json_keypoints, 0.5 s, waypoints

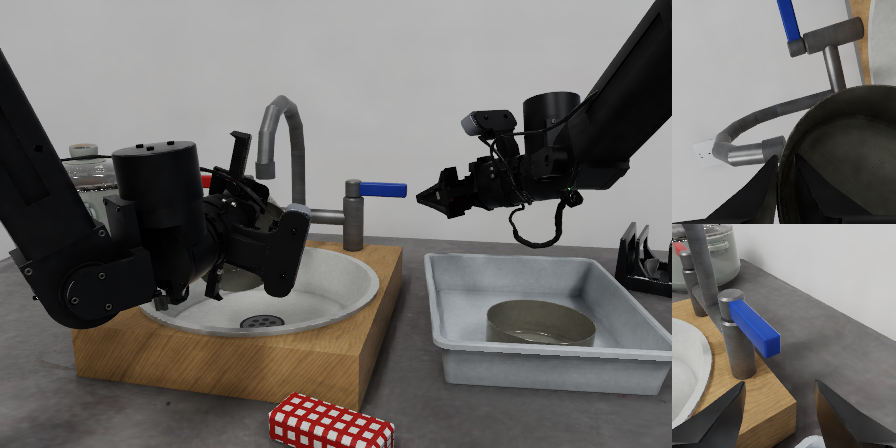R 543 -73 150, 55 78 -29, 81 -58 -2, 41. L 357 112 179, 99 -12 4, 7 28 -96, 9. Camera -215 -75 311, 95 17 -26, 18 -98 0
{"right": {"points": [476.6, -167.1, 184.8, 518.4, -55.8, 150.6, 567.7, -91.2, 149.6]}, "left": {"points": [238.0, 125.7, 174.0, 358.1, 115.8, 165.0, 356.0, 107.8, 192.8]}}

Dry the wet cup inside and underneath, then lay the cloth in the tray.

{"right": {"points": [401.5, -178.5, 184.3, 429.0, -63.0, 141.5, 494.8, -105.2, 141.2]}, "left": {"points": [222.8, 115.2, 208.2, 341.6, 99.5, 196.1, 342.2, 101.6, 216.0]}}
